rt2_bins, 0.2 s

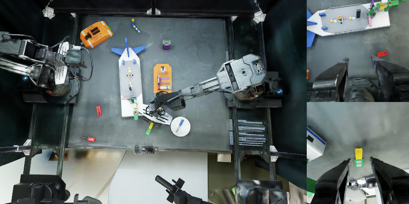R -186 -11 35, -27 11 -96, -39 -92 0, 32. L -6 265 257, 0 -48 -88, -100 0 0, 38. Camera -248 -16 963, 18 0 -98, 3 -100 0

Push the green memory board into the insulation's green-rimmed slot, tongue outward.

0 127 129 122 128 128 128 128 128 128 128 128 128 128 102
